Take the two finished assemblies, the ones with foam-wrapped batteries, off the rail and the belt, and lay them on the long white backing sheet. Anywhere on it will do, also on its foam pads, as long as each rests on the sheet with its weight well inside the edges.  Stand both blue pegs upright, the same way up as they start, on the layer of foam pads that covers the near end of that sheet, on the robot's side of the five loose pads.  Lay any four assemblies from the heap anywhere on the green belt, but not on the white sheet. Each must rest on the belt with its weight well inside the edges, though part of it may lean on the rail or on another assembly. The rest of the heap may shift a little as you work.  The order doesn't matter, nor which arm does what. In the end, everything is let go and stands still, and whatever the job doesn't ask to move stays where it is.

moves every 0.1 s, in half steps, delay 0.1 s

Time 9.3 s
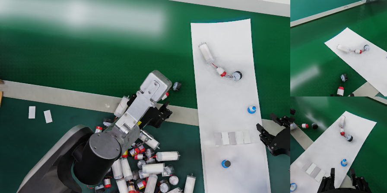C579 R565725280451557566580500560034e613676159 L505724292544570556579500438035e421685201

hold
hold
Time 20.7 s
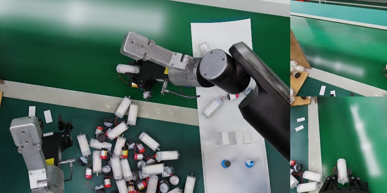C579 R488722312433571523533500595020e588684241 L447712277484562577598500521036e417688161

R499546520500510500490
R499538504
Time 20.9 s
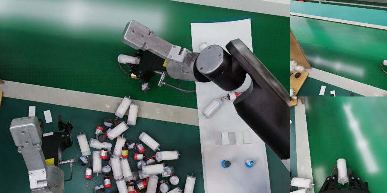C579 R488726316435571528539500592020e585686241 L447712277484562577598500521036e417688161

R498526498
R498512500500500500514
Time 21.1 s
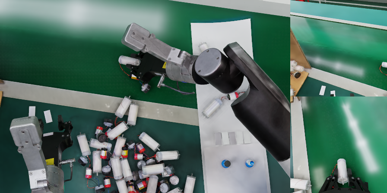C579 R488729316435571528540500592020e585687240 L447712277484562577598500521036e417688161

R498508500500500500514
R498504500500500500512
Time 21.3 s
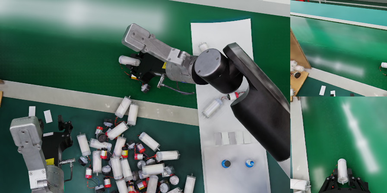C579 R488730316435570528540500592025e585687240 L447712277484562577598500521036e417688161

R498504500
hold
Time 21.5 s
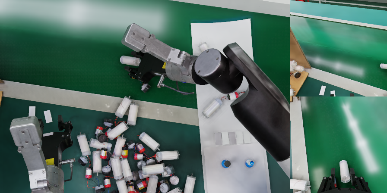C579 R488730316435570528540500592032e584687240 L447712277484562577598500521036e417688161

hold
hold
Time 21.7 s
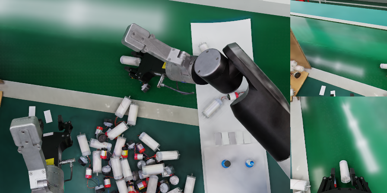C579 R488730316435570528540500592033e584687240 L447712277484562577598500521036e417688161

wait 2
R509478495 L519514483500496500500
R518456491 L538530465498490500500
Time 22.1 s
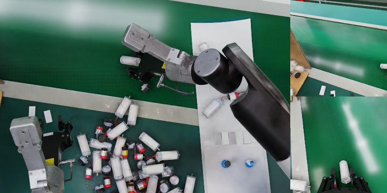C579 R488729315435571528539500592033e585687240 L447713276482561577597501522036e418689161

R539448468500494502500 L566552443494484497500
R555452444500488502500 L580564431494480497500
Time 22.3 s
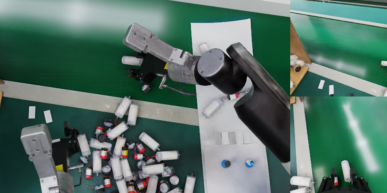C579 R490725313434571527538500592033e588686239 L451716272478561576596501527036e422691159

R569482424502482498500 L574560441493486495500e590528453
R569504410502476498500 L558546454495490495500e584520452
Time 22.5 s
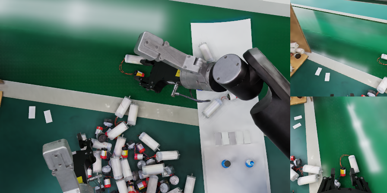C579 R496720305432570522531500595033e598685235 L460723265473563573594501534036e432695154

R570518400498476498500 L528526474497494495500
R572516400498476498500 L512512490
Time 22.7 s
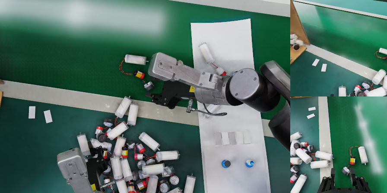C579 R501722297431570517524500597033e605683232 L462725262472564572593500536036e437696152

R570514400500476498500 Le527502484
R572516400500476498500 Le536502479
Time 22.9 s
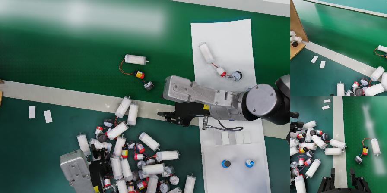C579 R508723286429570511515500599033e613680226 L463726262473564572593500536036e439696150

R568516401498476498500 L503504496
R567516405498478498500
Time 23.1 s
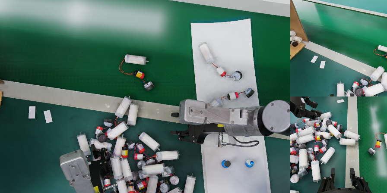C579 R514724276429570504506500600033e621675221 L463726262473565571593499536036e441696149

R552510427500484498500
R541510448498488498500 Le533500481
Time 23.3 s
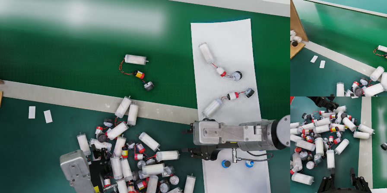C579 R520725267429570499498500600033e627670216 L463726262473564571593499536036e442696149

R520504475 Le533500481
R509500493 L501504496
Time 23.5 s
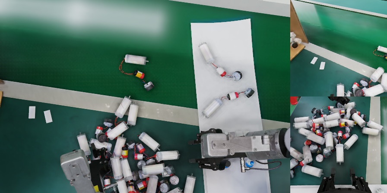C579 R523726262429570496495500600033e630667214 L463726262473564572593500536036e444696147

R500496500
R500496502
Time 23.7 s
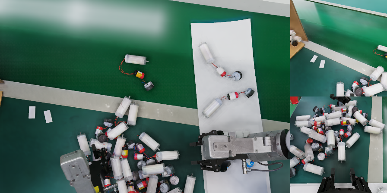C579 R524727262429570496494501600033e630666214 L464726262473565571593499536036e445696147

R500496502
R500496500
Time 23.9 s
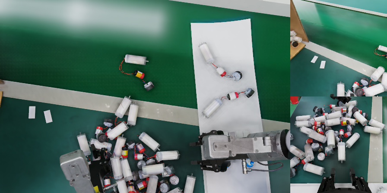C579 R524727262429570495494501600033e630666214 L463726262472564571593500536036e445696147

hold
hold
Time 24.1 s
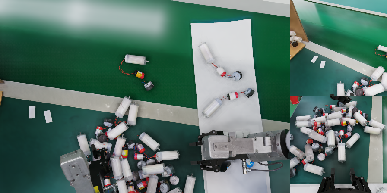C579 R524726262429570495494500600033e630666214 L463726262473564571593500536036e445696147

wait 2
R484510500 L494510515
R466520499500498500500 L487518530500504500500
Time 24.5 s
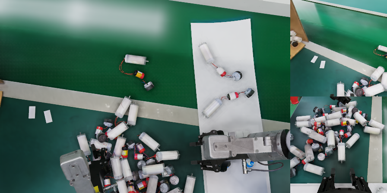C579 R523727262429571496494500600033e630667214 L463726262473564571593499536036e445696147

R452528497500496500500 L482524540
R450530498500496502500 L477526541500504502500
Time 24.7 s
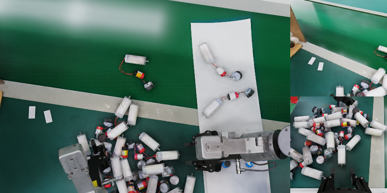C579 R520729262430571495493500600033e627670215 L462729266474565572594499535036e444697149

R460530498 L483528534
R472532498 L486528524
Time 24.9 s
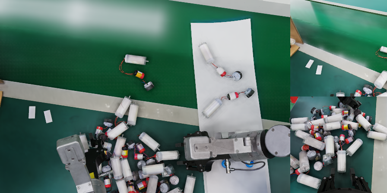C579 R515732262429571494492500600033e624674217 L461731270475565572594499533036e443698152

R484524498 L494522511e503502505
R492516499 L495514505
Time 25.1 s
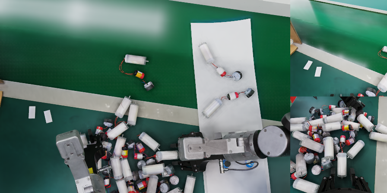C579 R513735261429570494492500600033e622676217 L460734272475564572594499533036e443698153

R498510500500498500467 L496512499500500502464
R498504500500498500467 L496510497498500502464
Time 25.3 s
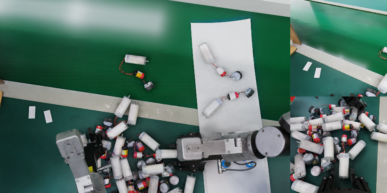C579 R513736261429570494492500600027e621677217 L460734272475564573594499533030e443698153

R498502500500500500480 L497510495498500502477
R498502498500500500481 L497510495498500502481
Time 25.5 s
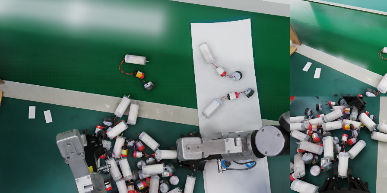C579 R513736262429570494491500600020e621677217 L460734272475564573594499533019e443698153

R498502498500500500481 L497510495498500502481
R498502498500500500481 L497510495498500502481
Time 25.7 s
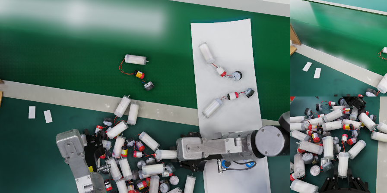C579 R513736262429570494492500600020e621677217 L460734272475564573594499533019e443698153

R498480498 L497488495
R498460498 L497468495
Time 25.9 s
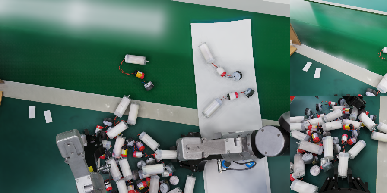C579 R513736261429570494492501600020e621677217 L460734272475564573595499533019e443698153

R500444502 L498448500
R501440504 L500442502
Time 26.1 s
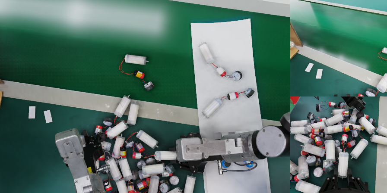C579 R512732261429570493492501600020e622676218 L459730271475565572595500533019e444698153

R501462504 L499462504
R501486504 L499486504
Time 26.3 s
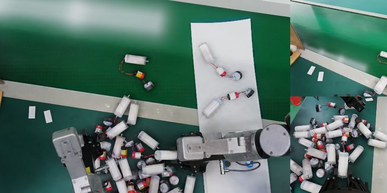C579 R512726261429570494492501600020e623675218 L459725272475565572595500533019e445699154

hold
hold
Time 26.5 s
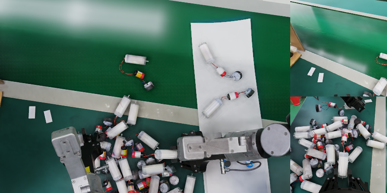C579 R512726261429570494492500600020e623674218 L459724272475564572595500533019e446699155

hold
R501500520500510500490 L488500522500494500490
R500502538500522500490 L477502545500490500490
R497504560500534500490 L462502575500486500490
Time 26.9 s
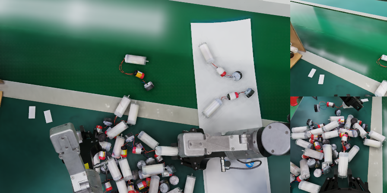C579 R513725264429571498497500600020e623675218 L458725275473564572594500535019e447700157

R495504572500542500490 L453502596500482500490
R494504580500546502490 L447500607502480500490
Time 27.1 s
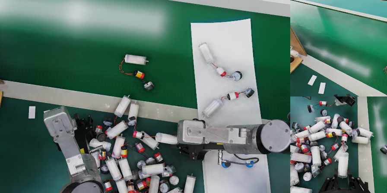C579 R513726271430571508511500599020e621677217 L454725283469565570592500540019e449701165

R494504580500548502490 L447500609502480500490
R493506582500548502490 L446500611502480500490
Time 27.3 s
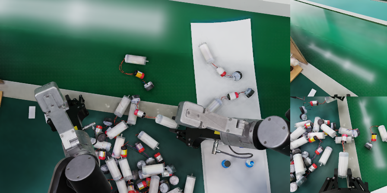C579 R513726280433571521528499596020e617681216 L448726294464565567588500547019e452702176

R492504580497548504490 L448498611502480500490
R492504580497548504490 L448498611500480500490
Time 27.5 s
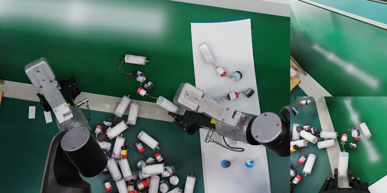C579 R513727290438571533545499589020e612687215 L442727305459564565585500553019e453700187

R490502579499548504490 L449498609500480498490
R489510581500548502490 L454504600502482500490e484450605
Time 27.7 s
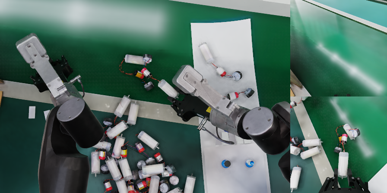C579 R513727298444571543561499580020e603693213 L437727316455565561580500559019e454697199

R488514579500546502490 L458510589502484500490e479444596
R488530551499528504490 L468524552499492504490
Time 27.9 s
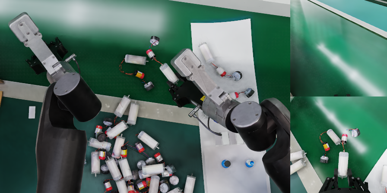C579 R513729309455571555577499564020e591698213 L432729328450565558575499566019e453691211

R488542522499514504490 L486538524
R501540508498506500490 L499538506
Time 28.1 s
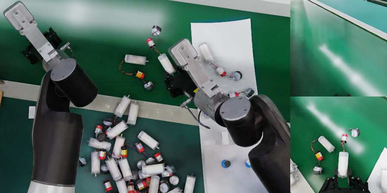C579 R511732312456570557579500561020e587700212 L430731330449564558575500566019e452688214

R498528498e506498501 L498522502
R500514498500500500514 L500508502500500500515e481494505
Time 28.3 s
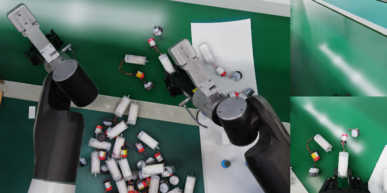C579 R511736312457570557580501560020e586700212 L430734331449564557575500566019e452687215

R502508500500500498514 L500508498500500500515e477494505
R500504500500500498512 L498508498500500502512
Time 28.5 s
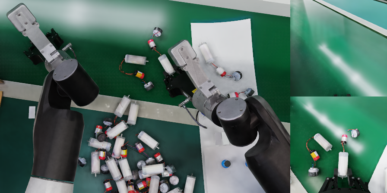C579 R511736312457570557580500560025e587700212 L430735331450565557575499566025e451687216

R500504500 L496502499
hold
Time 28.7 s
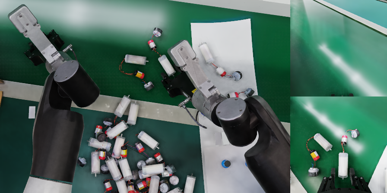C579 R511736312457570557580500560033e587700212 L430736331449564557575500567032e450687216

hold
hold
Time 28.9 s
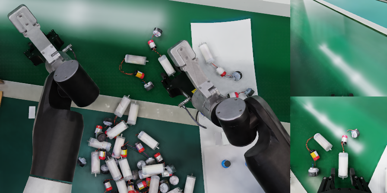C579 R511736312457570557580500560033e587700212 L430735331449564557575500567032e450687216

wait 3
R505474491 L503486494
R509448481500498500500 L507472491
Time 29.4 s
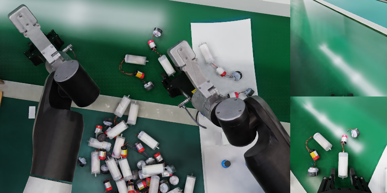C579 R512736312458571557580500560033e587700212 L430735330449564557574500567032e450687216

R491440468500478502500 L511458479500504500500
R471448455498460500500 L509450467500506500500
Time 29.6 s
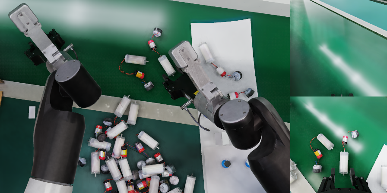C579 R510729307453571553576501565033e590698213 L432730329449564558575500566032e449688214

R462466460501452496500 L500452447502514500500
R453480464501450496500 L492458434502522500500e441532422
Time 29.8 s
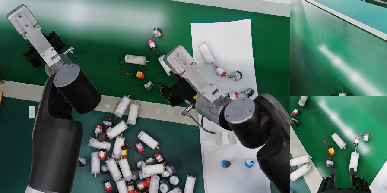C579 R507726303447571546567501575033e594696217 L433725326451564560577500563032e447690210

R459490467499450494500 L480468422502526502500e431528408
R458490469501450494500e532436582 L478470420501528504500
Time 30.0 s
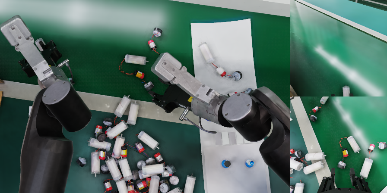C579 R500725297439573531547502588033e600689226 L432720317459563566584499554032e440694199

R466490472501450494500e520434580 L479476424502524502500
R473490476499450492500 L482478432502522502500
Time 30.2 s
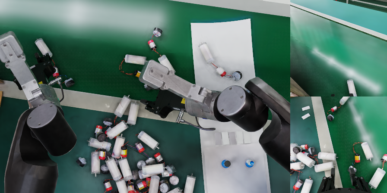C579 R496724293435574519529502596033e602683234 L430717309465562570589499546032e433695191

R477488480502452490500 L486484449502518502500
R477488480504450490500 L488488462502512502500
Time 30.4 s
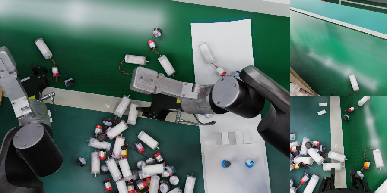C579 R494724291435575509515501599033e601679240 L430716305468562572591499541032e429695185

R479488479504450490500 L493496479
R477488478504452488500 L495500493
